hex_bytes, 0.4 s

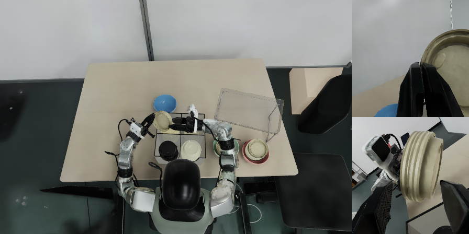R -24 808 437, -99 5 11, 12 56 82, 51. L -104 801 474, 62 -32 72, 78 11 -62, 3. Camera 1078, -1 86 50, 100 1 0

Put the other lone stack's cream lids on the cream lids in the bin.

7F480A7FB7F47FB80FFFF80C8048017FA80A800FFF
